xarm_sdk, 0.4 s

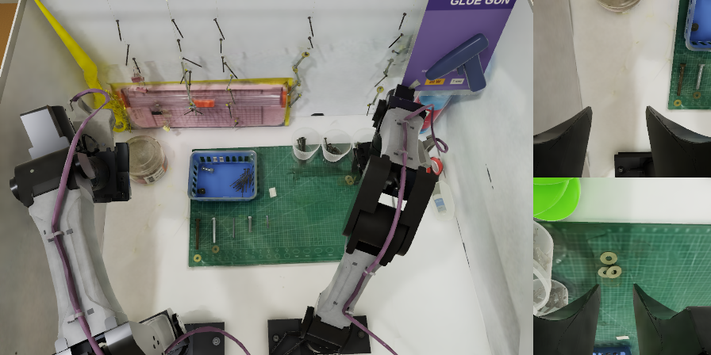R 349 -275 43, -5 -6 -100, -100 -6 5, 31. L 269 236 207, 46 -1 -89, -1 -100 1, 51. Camera -26 -32 920, 40 -3 -92, -5 -100 1
right.set_servo_cartesian([348.7, -275.4, 43.1, 177.1, -3.1, -86.5])
right.set_gripper_position(299)
left.set_servo_cartesian([268.9, 235.9, 207.1, 179.5, -27.1, -0.1])
left.set_gripper_position(501)

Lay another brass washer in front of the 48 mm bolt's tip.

right.set_servo_cartesian([355.8, -286.1, 38.6, 179.3, -2.8, -89.6])
right.set_gripper_position(307)
left.set_servo_cartesian([268.9, 235.7, 206.9, 179.4, -27.1, -0.1])
left.set_gripper_position(502)
